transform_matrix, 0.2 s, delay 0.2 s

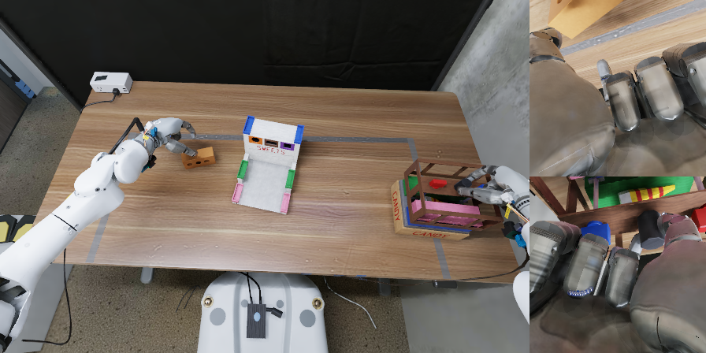R 471 -502 211, 26 22 -94, -63 78 1, 22, tips -61 -149 228, -59 -180 229, -28 -145 132, -7 -147 129, 13 -153 122. L 652 227 110, 6 -25 -97, 97 23 0, 50, tips -71 139 220, -72 199 220, -33 152 123, -12 153 120, 8 159 113. Camera 157 1 848, 46 0 -89, 1 -100 0
right matrix: -0.737 -0.625 0.257 0.471 -0.586 0.780 0.219 -0.502 -0.337 0.011 -0.941 0.211; gripper: 0.022; thumb: -0.061 -0.149 0.228; index: -0.059 -0.180 0.229; middle: -0.028 -0.145 0.132; ring: -0.007 -0.147 0.129; little: 0.013 -0.153 0.122
left matrix: -0.221 0.974 0.060 0.652 0.942 0.228 -0.247 0.227 -0.254 0.002 -0.967 0.110; gripper: 0.050; thumb: -0.071 0.139 0.220; index: -0.072 0.199 0.220; middle: -0.033 0.152 0.123; ring: -0.012 0.153 0.120; little: 0.008 0.159 0.113

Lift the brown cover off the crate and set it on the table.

right matrix: -0.733 -0.626 0.265 0.475 -0.588 0.780 0.214 -0.503 -0.341 0.001 -0.940 0.261; gripper: 0.009; thumb: -0.061 -0.148 0.228
left gripper: 0.052; thumb: -0.071 0.139 0.219
